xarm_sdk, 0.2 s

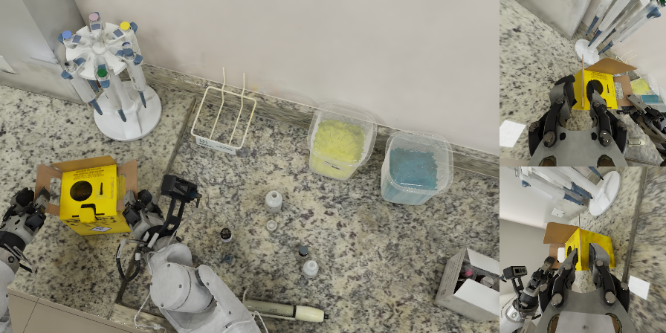R 442 284 150, 64 70 -31, 19 -54 -82, 19. L 384 456 169, 91 9 -40, 30 -81 51, 19. Camera 173 -39 1146, 37 11 -92, 28 -96 0
right.set_servo_cartesian([442.0, 284.3, 150.3, -110.7, -28.4, -32.2])
right.set_gripper_position(133)
left.set_servo_cartesian([384.2, 455.5, 168.6, 128.2, -50.0, 64.7])
left.set_gripper_position(137)

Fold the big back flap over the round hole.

right.set_servo_cartesian([446.8, 262.1, 169.9, -109.9, -27.9, -31.8])
right.set_gripper_position(153)
left.set_servo_cartesian([385.8, 466.6, 192.2, 138.5, -49.4, 53.3])
left.set_gripper_position(158)
